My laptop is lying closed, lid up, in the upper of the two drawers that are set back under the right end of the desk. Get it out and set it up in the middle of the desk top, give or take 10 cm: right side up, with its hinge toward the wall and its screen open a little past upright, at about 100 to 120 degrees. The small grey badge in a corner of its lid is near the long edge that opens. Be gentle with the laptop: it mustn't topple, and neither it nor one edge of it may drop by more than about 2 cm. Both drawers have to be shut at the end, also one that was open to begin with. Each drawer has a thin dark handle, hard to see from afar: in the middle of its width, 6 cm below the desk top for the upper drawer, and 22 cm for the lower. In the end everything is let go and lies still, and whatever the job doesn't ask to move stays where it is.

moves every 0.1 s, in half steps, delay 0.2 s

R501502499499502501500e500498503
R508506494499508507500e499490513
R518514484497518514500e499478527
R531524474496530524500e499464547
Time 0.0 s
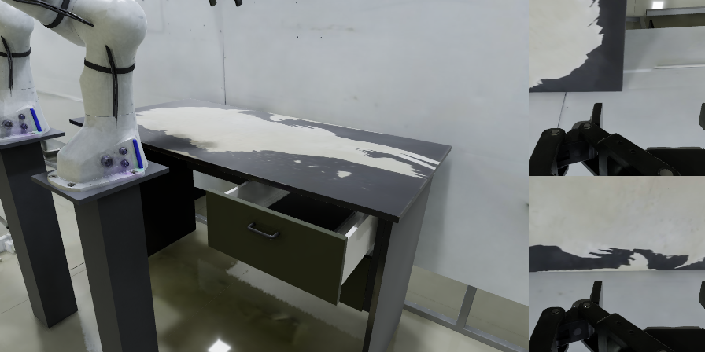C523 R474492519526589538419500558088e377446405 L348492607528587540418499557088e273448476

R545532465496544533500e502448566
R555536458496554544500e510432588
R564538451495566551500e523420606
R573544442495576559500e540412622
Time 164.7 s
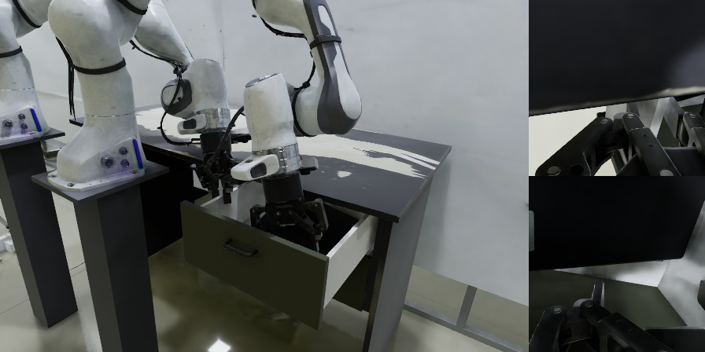C523 R519608396521595479594474476086e478455449 L477604442513591460583468454031e389485525

L501498496
L500496497
L501496499499500499493
L500498500499500499493
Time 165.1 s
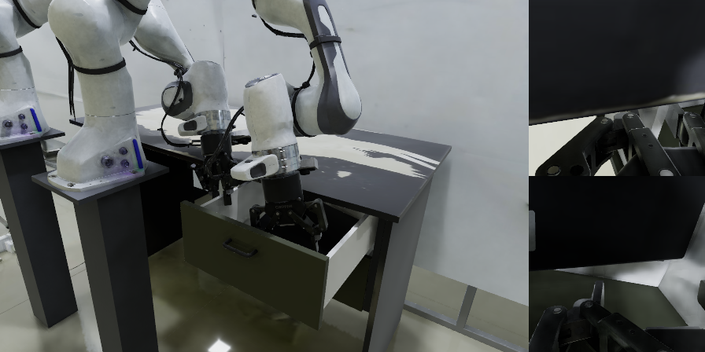C523 R519608396520596479594475476086e478455449 L477604442513591459583468455031e389486526

L500500500499500499493
hold
hold
hold
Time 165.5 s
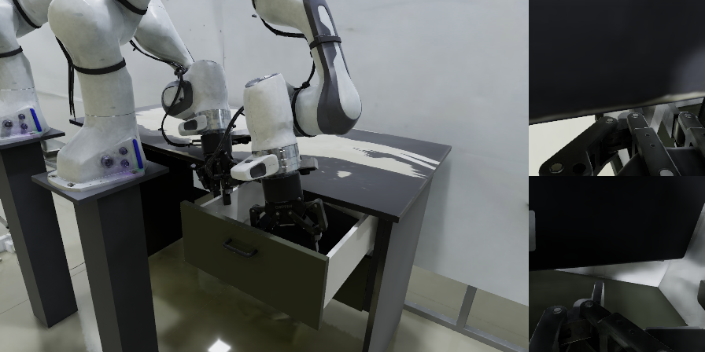C523 R519608396520596479594475476086e478455449 L477604442513590459583467455024e389486526

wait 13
L499500499500500500494
L499500499500500500494
L499500499500500500494
hold
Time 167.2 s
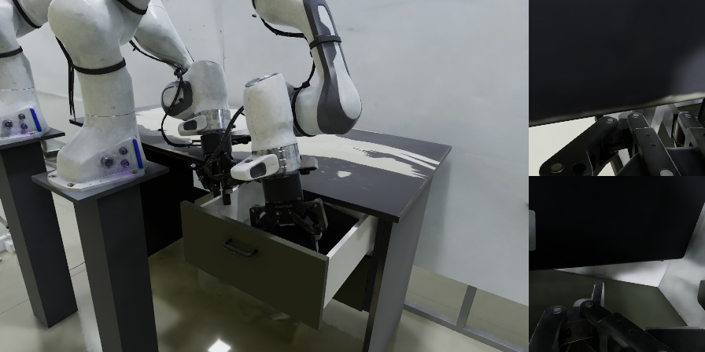C523 R519608396520596479594475476086e478455449 L477604442513590459583467455022e389486526

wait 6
L501498499501500499493
L501498499501500499493
L501498499501500499493
hold
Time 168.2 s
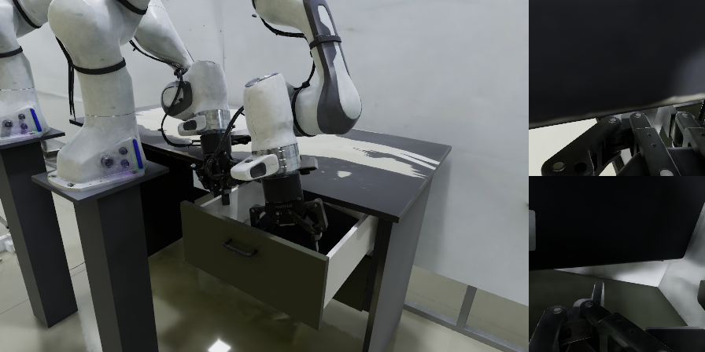C523 R519608396520596479594475476086e478455449 L477604442513590459583467454021e389486526

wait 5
L501498499501500499479
hold
hold
hold
